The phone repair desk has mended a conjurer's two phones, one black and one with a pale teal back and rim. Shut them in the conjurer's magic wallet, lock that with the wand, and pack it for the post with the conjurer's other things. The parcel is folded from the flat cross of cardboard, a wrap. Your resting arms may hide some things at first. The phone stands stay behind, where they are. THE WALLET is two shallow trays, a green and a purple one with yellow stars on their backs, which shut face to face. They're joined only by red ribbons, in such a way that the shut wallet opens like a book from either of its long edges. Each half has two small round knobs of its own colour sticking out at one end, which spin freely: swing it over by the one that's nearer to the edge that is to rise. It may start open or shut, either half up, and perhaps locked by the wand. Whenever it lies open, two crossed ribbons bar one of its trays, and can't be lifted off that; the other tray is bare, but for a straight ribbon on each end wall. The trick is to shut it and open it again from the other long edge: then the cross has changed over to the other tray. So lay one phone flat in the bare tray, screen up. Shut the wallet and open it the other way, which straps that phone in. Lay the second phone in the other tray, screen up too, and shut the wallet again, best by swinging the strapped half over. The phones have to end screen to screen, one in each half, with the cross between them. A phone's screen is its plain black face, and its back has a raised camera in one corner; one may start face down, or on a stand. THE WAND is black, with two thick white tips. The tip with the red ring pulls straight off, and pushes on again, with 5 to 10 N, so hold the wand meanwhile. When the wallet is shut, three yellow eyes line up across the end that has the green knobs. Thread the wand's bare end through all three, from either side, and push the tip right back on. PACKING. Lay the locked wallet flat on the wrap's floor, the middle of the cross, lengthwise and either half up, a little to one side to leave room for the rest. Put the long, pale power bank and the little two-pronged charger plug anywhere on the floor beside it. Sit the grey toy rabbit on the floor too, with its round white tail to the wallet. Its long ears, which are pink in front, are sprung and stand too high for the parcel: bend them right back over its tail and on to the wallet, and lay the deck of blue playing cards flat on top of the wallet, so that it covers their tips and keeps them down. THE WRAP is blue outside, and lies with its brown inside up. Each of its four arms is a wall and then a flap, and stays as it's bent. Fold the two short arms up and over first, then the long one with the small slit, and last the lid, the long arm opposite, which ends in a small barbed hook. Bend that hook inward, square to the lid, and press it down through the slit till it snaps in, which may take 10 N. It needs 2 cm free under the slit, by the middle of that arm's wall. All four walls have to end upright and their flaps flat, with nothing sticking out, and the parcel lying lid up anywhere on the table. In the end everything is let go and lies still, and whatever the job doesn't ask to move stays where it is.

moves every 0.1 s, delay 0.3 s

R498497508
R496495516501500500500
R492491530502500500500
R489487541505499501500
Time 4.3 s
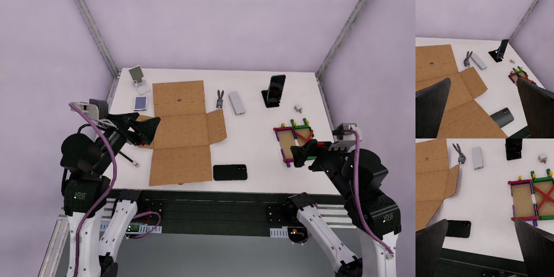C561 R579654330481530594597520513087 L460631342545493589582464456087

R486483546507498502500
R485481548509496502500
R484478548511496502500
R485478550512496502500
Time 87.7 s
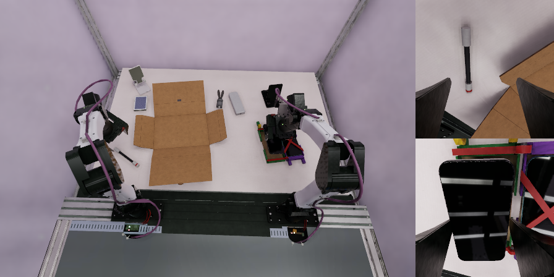C561 R577719374478590537598518512072 L408712364484596523554489583087

R496501493496498503490 L509524470487502496500
R496501493496498503490 L509524472487502496500
R496501493496498503490 L508521475489502496500
R496501493496498503490 L508519478490502497500
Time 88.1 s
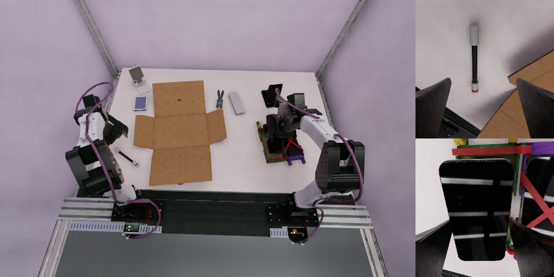C561 R577719374478590537598518513072 L407713361483597519555493583087

R497501493496499503490 L508518479490502497500
R498502494497499502490 L508517479490502497500
R499501496 L508517480490502497500
R499501498 L508517480490502497500
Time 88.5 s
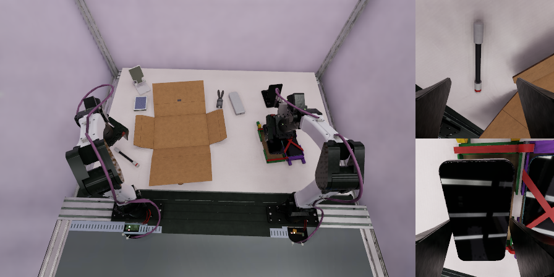C561 R577719373477590536597519513072 L407715359484597517555495584087

R499501498 L508517480490502496500
L508517480490502496500
L509517480491502496500
L509517480491502496500
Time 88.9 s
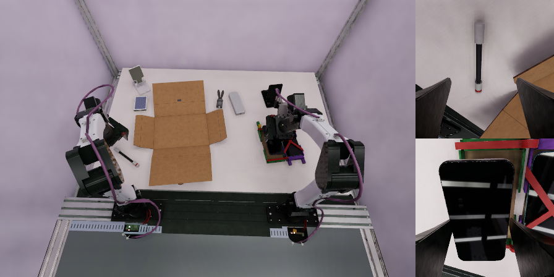C561 R576719372476591534597521514072 L407715359483597517555495584087

L509517480491502496500
L509517480490502496500
L509517480490502496500
L508514482491501497500
L507512484492501497500
L507512484492501497500
L507512484492501497500
L507512484492501497500
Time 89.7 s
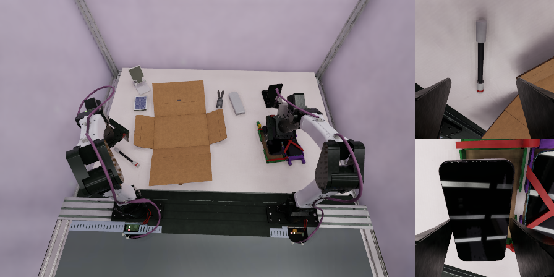C561 R576719372476591534597521514072 L407716358484597516555496583087

L507512484492501497500
L506511485493501497500
L505507489494501498500
L503504493496501499500
L502502496
L501501497
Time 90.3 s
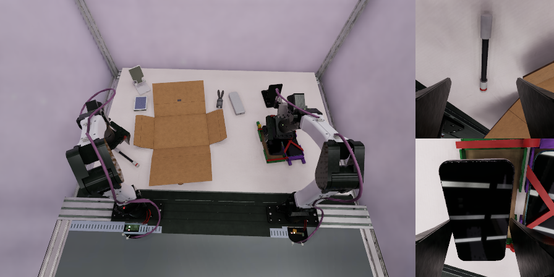C561 R576719372476591534597521514072 L409719355486598512555498583087

L502501497
R501503500498499500490 L502501498
R502505501 L502502498
R503507502497498499490 L502501498
R504505504498497499490 L502501498
R503500505 L502501498
R503497505 L502501498
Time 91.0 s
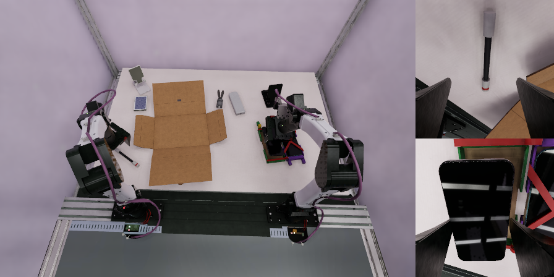C561 R576721372475592532597521514072 L409719354486598510556499583087

R502494505 L502501498
R501494505 L502501498
R501494505
R501495504
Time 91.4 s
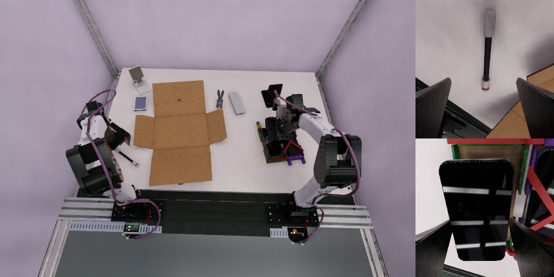C561 R577723371475593529597521515072 L409719354486598510556500583087

R501495504
R501495504
R501495504
R501495504
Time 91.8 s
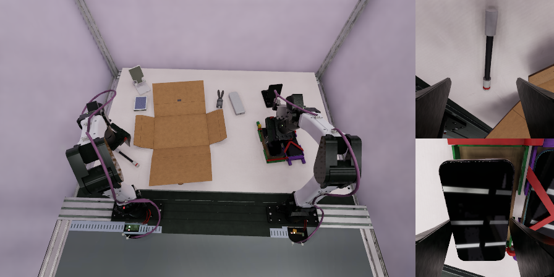C561 R577723372475593529597521515072 L409719354486599509556500583087

R501495504
R501496504
R500497502
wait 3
R500500500
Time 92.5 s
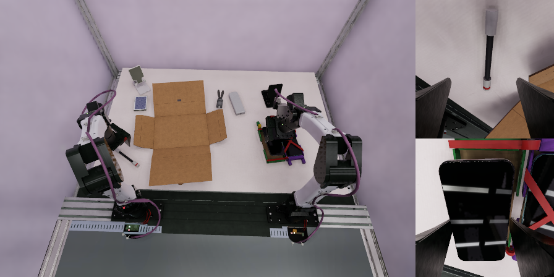C561 R577722373475592530597521516072 L409719354486599509556500583087

R500500500499500500490
R500501500
R500503501
R500506501498501500490
R500508501497501500490
R500511502496501500490
R500511502496501500490
R500509502497501500490
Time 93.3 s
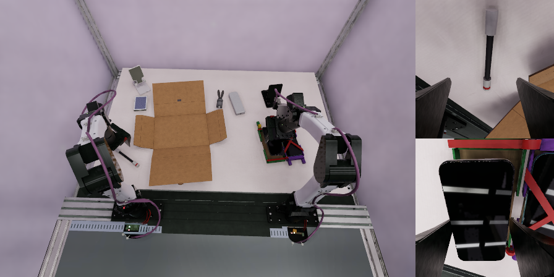C561 R577722373475592529597521515072 L409719354486599509556500583087

R500509501497501500490
R500508501497501500490
R500509502497501500490
R500509501497501500490
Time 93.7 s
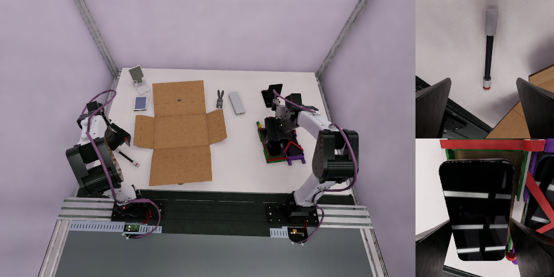C561 R577725373475594525597522515072 L409719354486599509556500583087

R500508501
R500505501
R500502501
R500501502
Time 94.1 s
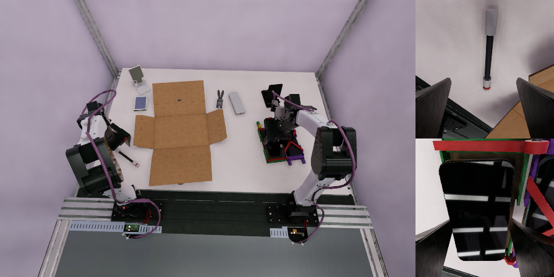C561 R577728373475594522597522514072 L409719354486599509556500583087

R500501502
R500501502
R501501502
R500501502
R500501502
R500501502
R500501502
R500501502
R500501502
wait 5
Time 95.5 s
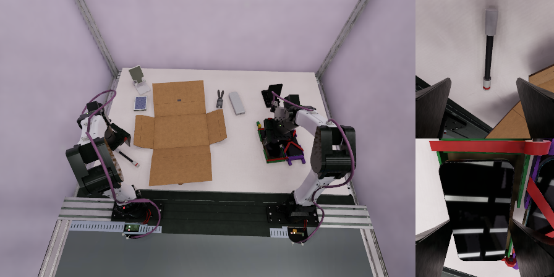C561 R577729373475595521597522514072 L409719354486599509556500583087

hold
R500500501
hold
R501500502
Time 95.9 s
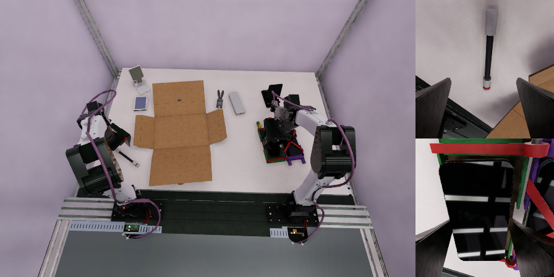C561 R577729373475594522597522513072 L409719354486599509556500583087

R501500502
R503500502
R505500502500501500490
R508500501500502500490
R510500501
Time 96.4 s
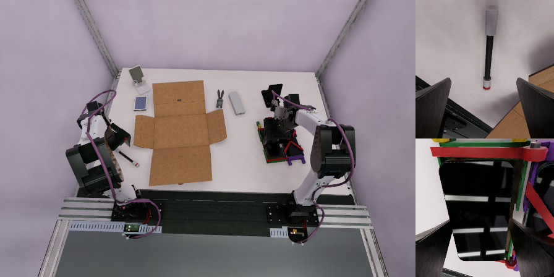C561 R577729374475594522597522513072 L409719354486599509556500583087

R509500501500502499490
R508500500
R505501499
R503502499501500496490
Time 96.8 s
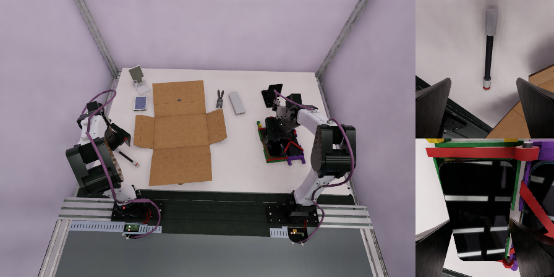C561 R579729374475594522597523511072 L409719354486599509556500583087

R503504499502499493490
R502505499504499490490
R503507498506499487490
R502507497507499485490
R502507497508499485490
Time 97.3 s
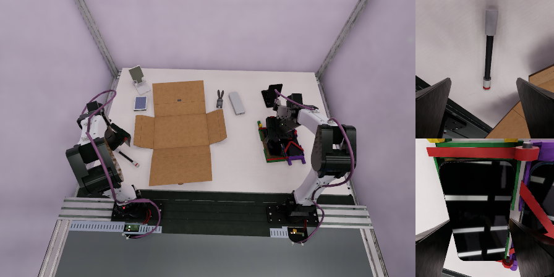C561 R579728375475594523597523510072 L409719354486599509556500583087

R502507497508499485490
R502506497507499487490
R502505497506499490490
R502504497504499493490
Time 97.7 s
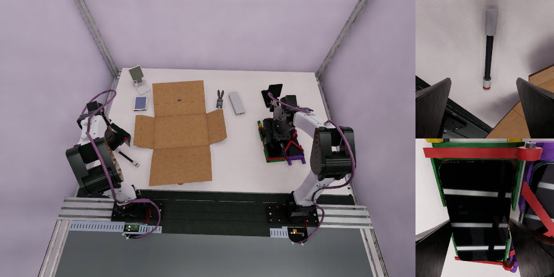C561 R579730375486595527599511512072 L409719354486599509556500583087

R502503497503499495490
R502503497502499496490
R502502497502499497490
R502502497502499497490
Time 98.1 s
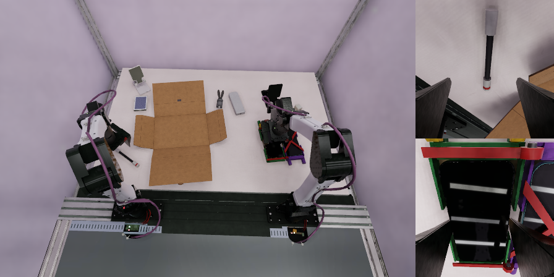C561 R579731375493595531599503514072 L409719354486599509556500583087

R501502497502499497490
R502502497502499497490
R501502497502499497490
R501502497502499497490
R501502497502499497490
R501502497502499497490
R502502497502499497490
R502502497
R502502497
R501501497
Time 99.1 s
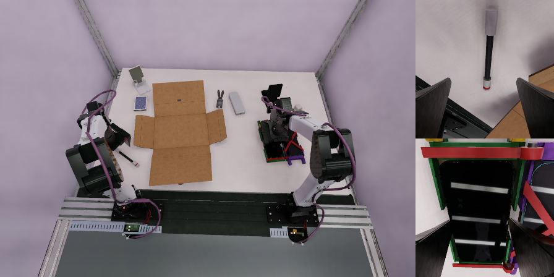C561 R579731375494595531599502514072 L409719354486599509556500583087

R502501497
R502501497
R502501497
R502501497
R501501497
R501501497
R501501497
R502501497
